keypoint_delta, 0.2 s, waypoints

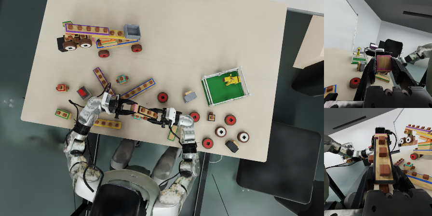R -58 807 29, -97 -17 19, 14 25 96, 31. L -107 742 54, 95 -31 -8, -17 -26 -95, 31. Camera 935, 0 100 7, 100 0 0

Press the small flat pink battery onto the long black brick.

R495493503505502526496485467 L507511497507515525498500466
